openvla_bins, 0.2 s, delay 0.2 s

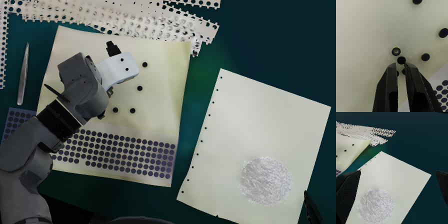R 262 122 777, -32 -83 45, 95 -30 13, 82. L -123 -34 965, 12 16 98, 48 86 -20, 8. Camera 960, 0 -21 -98

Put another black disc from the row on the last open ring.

128 128 128 128 128 128 255 128 128 128 128 128 127 0
